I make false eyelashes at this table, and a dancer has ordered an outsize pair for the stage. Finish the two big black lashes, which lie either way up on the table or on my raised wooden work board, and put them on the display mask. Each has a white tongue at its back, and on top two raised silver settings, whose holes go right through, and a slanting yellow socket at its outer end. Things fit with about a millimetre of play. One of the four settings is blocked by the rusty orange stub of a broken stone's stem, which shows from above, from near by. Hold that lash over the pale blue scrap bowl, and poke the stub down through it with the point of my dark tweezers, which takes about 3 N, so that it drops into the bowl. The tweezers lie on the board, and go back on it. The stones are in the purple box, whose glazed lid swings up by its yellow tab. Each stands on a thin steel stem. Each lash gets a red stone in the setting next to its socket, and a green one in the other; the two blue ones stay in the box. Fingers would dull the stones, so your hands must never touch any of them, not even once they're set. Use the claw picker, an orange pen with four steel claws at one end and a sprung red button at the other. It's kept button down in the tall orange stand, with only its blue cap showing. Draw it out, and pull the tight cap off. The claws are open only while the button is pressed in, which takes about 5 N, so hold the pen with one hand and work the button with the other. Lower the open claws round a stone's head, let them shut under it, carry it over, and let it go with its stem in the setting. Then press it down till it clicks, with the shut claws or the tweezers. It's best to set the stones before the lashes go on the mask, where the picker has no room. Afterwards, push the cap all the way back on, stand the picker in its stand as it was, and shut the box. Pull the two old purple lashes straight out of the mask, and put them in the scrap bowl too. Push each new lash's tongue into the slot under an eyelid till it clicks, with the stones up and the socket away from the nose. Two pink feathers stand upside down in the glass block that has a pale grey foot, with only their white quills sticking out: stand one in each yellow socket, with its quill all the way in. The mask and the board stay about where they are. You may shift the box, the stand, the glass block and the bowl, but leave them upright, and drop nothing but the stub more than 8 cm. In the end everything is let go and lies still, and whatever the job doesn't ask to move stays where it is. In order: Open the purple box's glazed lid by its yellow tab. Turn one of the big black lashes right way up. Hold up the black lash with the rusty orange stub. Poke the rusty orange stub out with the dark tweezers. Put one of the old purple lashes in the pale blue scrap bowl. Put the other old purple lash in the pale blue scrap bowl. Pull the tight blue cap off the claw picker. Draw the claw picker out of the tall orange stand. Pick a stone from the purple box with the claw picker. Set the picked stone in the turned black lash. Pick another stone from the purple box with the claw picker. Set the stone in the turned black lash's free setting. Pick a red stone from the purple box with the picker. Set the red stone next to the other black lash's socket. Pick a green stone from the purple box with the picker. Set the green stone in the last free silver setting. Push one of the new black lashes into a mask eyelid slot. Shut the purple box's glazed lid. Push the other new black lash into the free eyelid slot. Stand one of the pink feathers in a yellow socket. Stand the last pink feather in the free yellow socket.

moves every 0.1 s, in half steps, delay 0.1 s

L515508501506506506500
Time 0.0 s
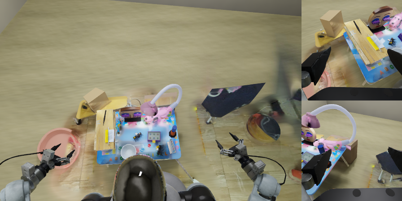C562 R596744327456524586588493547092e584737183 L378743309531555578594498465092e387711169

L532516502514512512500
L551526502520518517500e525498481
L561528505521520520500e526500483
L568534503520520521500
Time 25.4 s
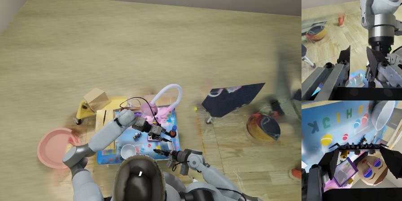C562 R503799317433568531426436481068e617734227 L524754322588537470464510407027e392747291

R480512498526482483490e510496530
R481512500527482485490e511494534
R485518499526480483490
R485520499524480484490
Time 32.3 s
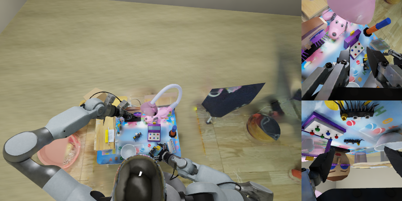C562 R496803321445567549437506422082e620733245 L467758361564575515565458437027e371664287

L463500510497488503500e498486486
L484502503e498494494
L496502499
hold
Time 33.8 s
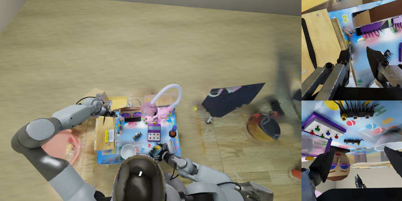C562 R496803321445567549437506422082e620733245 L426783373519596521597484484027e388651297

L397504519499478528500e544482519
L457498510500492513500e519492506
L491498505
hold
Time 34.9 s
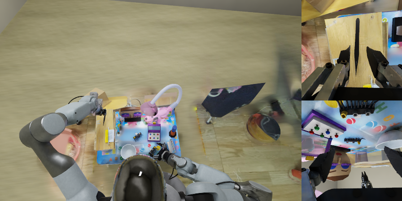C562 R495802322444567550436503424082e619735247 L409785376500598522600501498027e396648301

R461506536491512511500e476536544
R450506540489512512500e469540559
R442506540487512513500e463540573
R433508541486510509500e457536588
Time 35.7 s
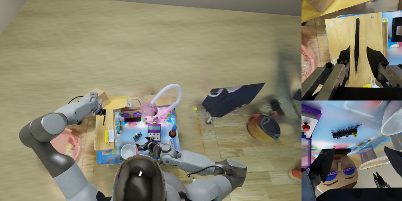C562 R472805336444570544426481436082e604747277 L409785376500598522600501498027e396648301

R454520526490498482500e439468621
R469518527493498479500e439454615
R486518528496498474500e442444605
R500516534499498471500e445436594
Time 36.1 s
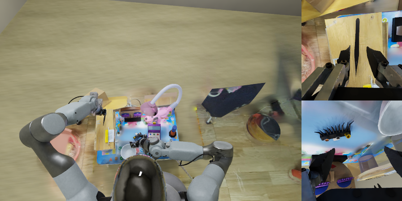C562 R463808339453580537424484437082e591741300 L409785376500598522600501498027e396648301

R512512536501498472500e448434580
R523510537504500473500e458436564
R526508534503502478500e464444550
R521504527503502482500e473456534
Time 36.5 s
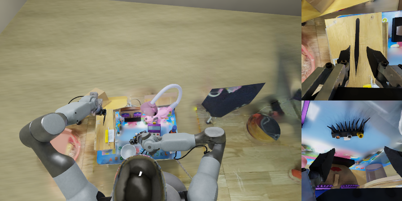C562 R466810345468587537423499436082e582729316 L409785376500598522600501498027e396648301

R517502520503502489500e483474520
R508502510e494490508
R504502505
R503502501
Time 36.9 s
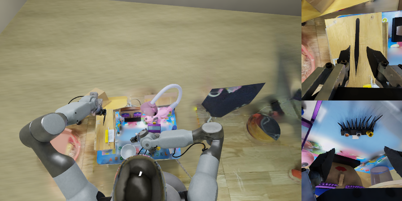C562 R468810348474589538422504437082e578724320 L409785376500598522600501498027e396648301

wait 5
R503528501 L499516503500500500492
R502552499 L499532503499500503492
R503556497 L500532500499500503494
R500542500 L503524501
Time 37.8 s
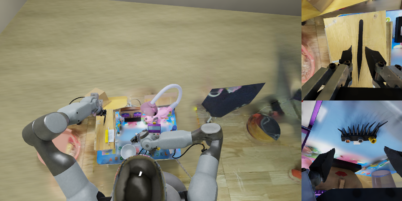C562 R468816348474589538422505437082e578726319 L409789376499598521600502498021e396650303

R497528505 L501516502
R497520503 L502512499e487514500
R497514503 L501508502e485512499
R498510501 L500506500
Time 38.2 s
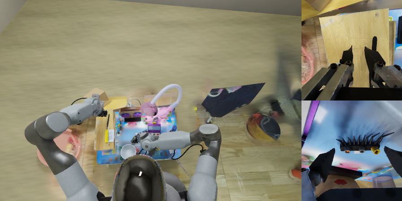C562 R468821349474589538422505437082e576728319 L409793377498598522600502498020e396652304

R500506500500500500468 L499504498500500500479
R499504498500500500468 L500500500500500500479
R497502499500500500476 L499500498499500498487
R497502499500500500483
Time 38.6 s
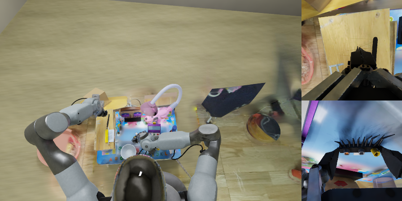C562 R468822349475589538422505437068e576728319 L409793377498598522600502498000e395653304

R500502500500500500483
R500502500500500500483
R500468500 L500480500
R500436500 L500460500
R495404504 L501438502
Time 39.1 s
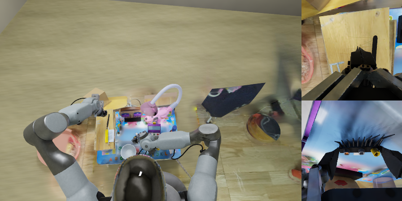C562 R468819349475589538422505437068e576727319 L409791377499598521600501498000e395652303

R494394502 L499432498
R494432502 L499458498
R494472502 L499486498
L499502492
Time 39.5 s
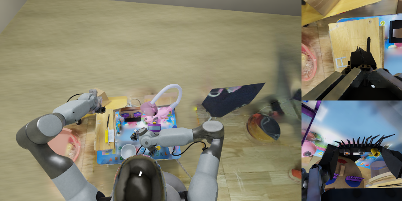C562 R467804349474589539422505437068e578721321 L409780378499598522600501498000e395646299

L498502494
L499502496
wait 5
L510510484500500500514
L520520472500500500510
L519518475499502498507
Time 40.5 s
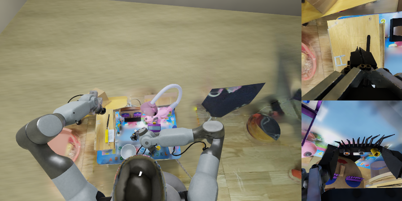C562 R467804349475589538422505437068e578721321 L410782375499598522600502498004e395646299

L517512482499502498514
L515512487502500499513
L516512484500500500510
L514510485
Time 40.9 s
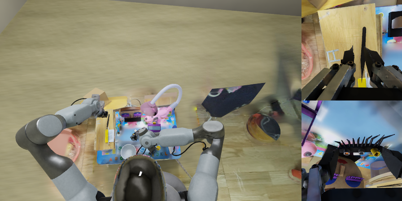C562 R467804349475589538422505437068e578721321 L413785372500598522600501498018e394646299

L512506492e486508496
L511506494e484510495
L510506492
L510506492
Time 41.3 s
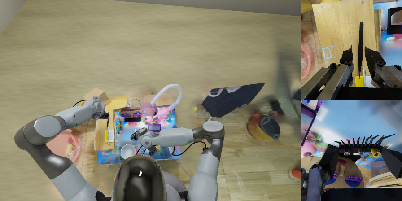C562 R467804349475589538422505437068e578721321 L414786370499598521600501498020e393647298

L509506495
L509504495
L508502498e488506496
L504500501e488506496
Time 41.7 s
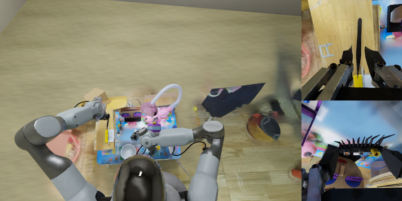C562 R467804349475589538422505437068e578721321 L416787368499598521600501498020e392648298

hold
hold
hold
L503514501
L502528499501500502500
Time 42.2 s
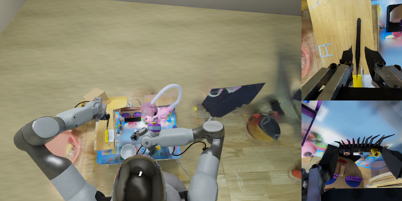C562 R467804349475589538422505437068e578721321 L416788368500598521600501498020e391649298

L500528500
L501520504
L500512506e489518504
L502508506e485518499
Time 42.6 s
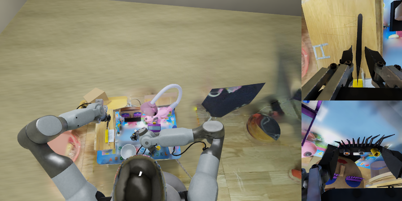C562 R467804349475589538422505437068e578721321 L416793368499598521600502498020e391652300

L501504504502500499479
L501502502500500500479
L500500500500498500486
L500500500500500500492
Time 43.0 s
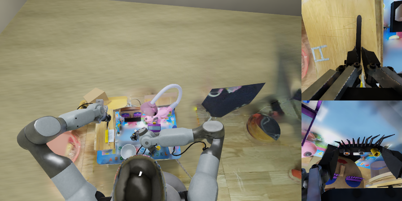C562 R467804349475589538422505437068e578721321 L416794368499598522600502498009e389654300

L501500502501500502492
L501500502500500500492
L503474501
L503450501
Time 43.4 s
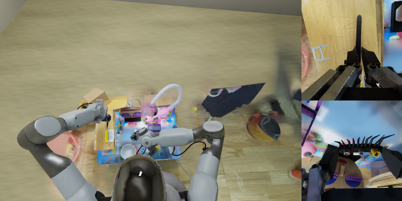C562 R467804349475589538422505437068e578721321 L416793368498598521600502498009e389653299

L499424504
L500418500
L499448503
L499484503
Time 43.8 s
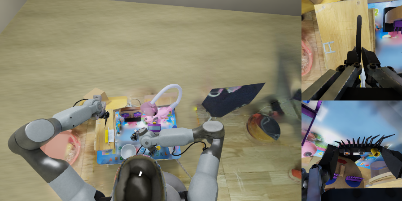C562 R467804349475589538422505437068e578721321 L416779369499598522600502498009e389646294

L499502496
hold
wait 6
R479506456494498513490e510514491
R432502358482496542490e527546468
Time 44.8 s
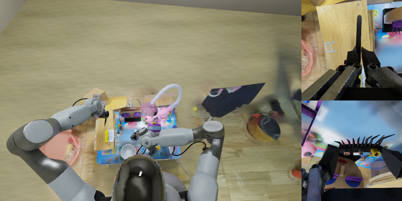C562 R467804348473588538422503437068e579722320 L416779368499598521600502498009e389645293

R400480278472494562490e539568447
R419466299473494553490e533556453
R465476400485496524490e515524476
R494494477496498506490
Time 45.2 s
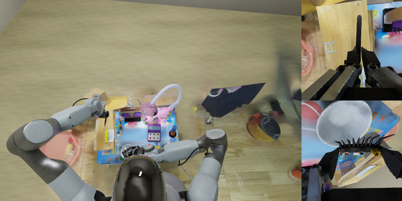C562 R451800315444579524429468438068e584731313 L416779368499598521600502498009e389645293

hold
hold
hold
hold
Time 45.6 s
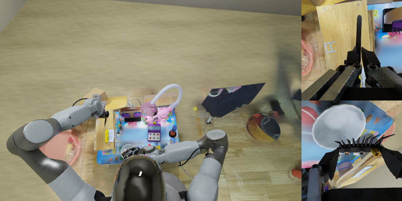C562 R451799314442578523429466438068e585732312 L416779368499598522600502498009e388646293

L505504503501500497492e493504498
L521512506504502486492e472520492
L539520510509506470492e446542484
L549522514513506458492e426562472
L548518512516506453492e415576458
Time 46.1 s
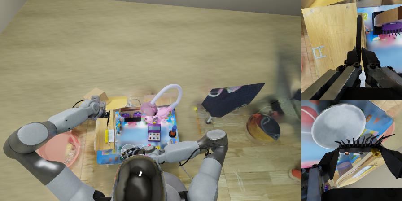C562 R451799314442578523430466438068e585732312 L421781370514596526599487495009e381651290

L541506510519506449492e413586446
L525494506522506451492e417588433
L508486498521504455492e427584425
L494480489521502462492e440574421
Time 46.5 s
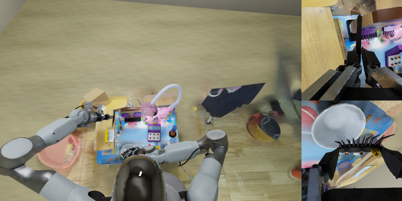C562 R451799314442578523429466438068e585732312 L428782370547580537588455485009e364668279

L484480484520502470492e454562425
L482482483516502478492e468546441
L486488490508500487492e484526463
L493494498e494510487
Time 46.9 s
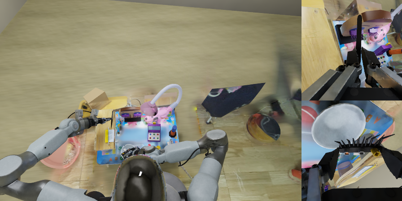C562 R451799314442578523429466438068e585732312 L425779366563564545577440478009e355679265

L499496503
hold
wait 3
L505498503504504501492e501502502
L523496505510510499492e500510506
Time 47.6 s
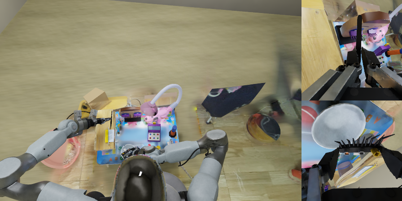C562 R451799314442578523429466438068e585732312 L425778366563562546576440476009e354681264

L546492506519516494492e499522511
L569488498528524489492e501534515
L585486485534532487492e501544516
L597482468537538484492e501552515
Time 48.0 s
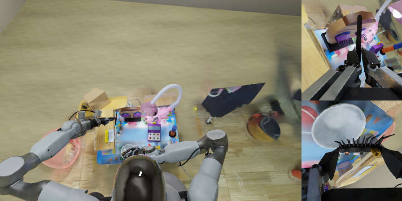C562 R451799314442578523429466438068e585732312 L435776366573551545568442456009e354686266

L602478445538544481492e502558512
L597482422540548481492e502562506
L586486402540550481492e502562499
L568494387539548483492e503560495
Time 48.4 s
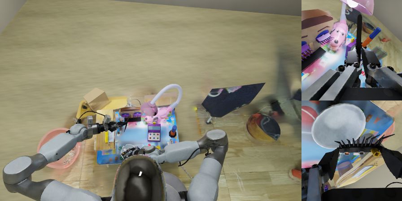C562 R451799314442578523429466438068e585732312 L454772352591529529540453421009e355698267

L550500383535546484492e503556489
L535506383531544486492e504552486
L520512401526536489492e504542486
L511512425519526494492e503530489
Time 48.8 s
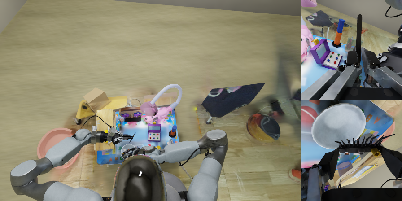C562 R451799314442578523429466438068e585732312 L463773328599515502506473404009e355708265

L505508456511516496492e502518493
L503502484503506497492e502508499
hold
hold
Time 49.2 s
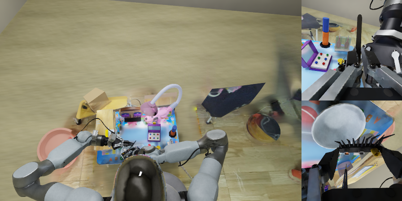C562 R451799314442578523429466438068e585732312 L464775320599513493496480402009e355712264

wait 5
L493516498
L487532494
L487530494
L492520496
